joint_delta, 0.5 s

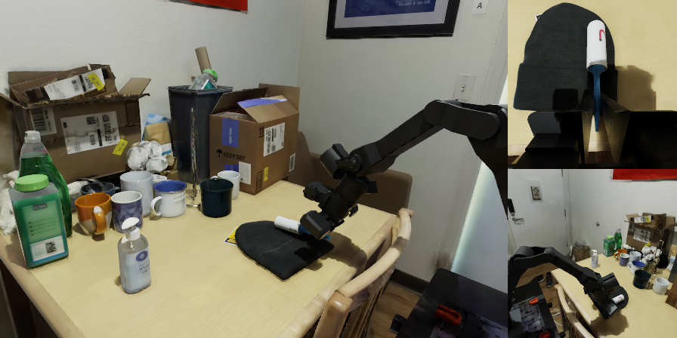R joints -23 120 78 -24 -10 -21, 448 -160 51, 44 0 -90, 0 -100 0, 7. Camera 113 486 454, 62 -72 -32, -75 -66 4

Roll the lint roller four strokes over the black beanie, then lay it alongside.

R513508517469511507494
